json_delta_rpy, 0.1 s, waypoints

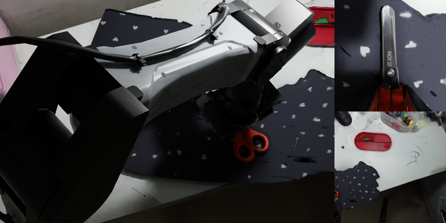R 279 -271 312, 47 1 -88, 3 -100 0, 98. L 257 -29 25, -1 1 -100, 56 -83 -2, 28. Camera -1 3 708, 38 10 -92, 3 -100 -9

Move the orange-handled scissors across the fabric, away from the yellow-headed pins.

{"right": {"position": {"x": -0.1, "y": 0.0, "z": 0.0}}, "left": {"position": {"x": 0.8, "y": -0.8, "z": 30.3}, "rotation": {"roll": -0.1, "pitch": -0.5, "yaw": 0.0}, "grip": 0.24}}
